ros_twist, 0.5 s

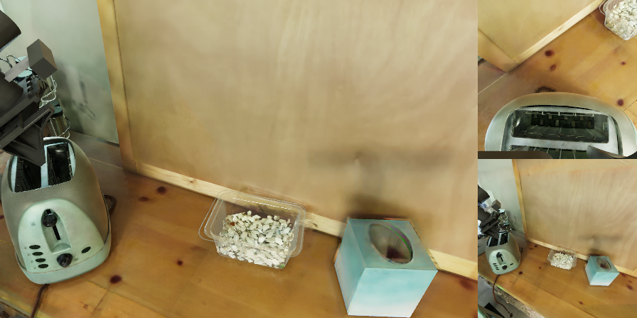R 346 -40 215, 47 -25 -85, -56 -83 -6, 73. Camera 65 -574 540, 75 35 -56, 44 -90 4

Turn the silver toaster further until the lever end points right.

twist: {linear: {x: 0.048, y: -0.019, z: -0.044}, angular: {x: 0.00, y: -0.01, z: -0.02}}
gripper: {position: 0.073}
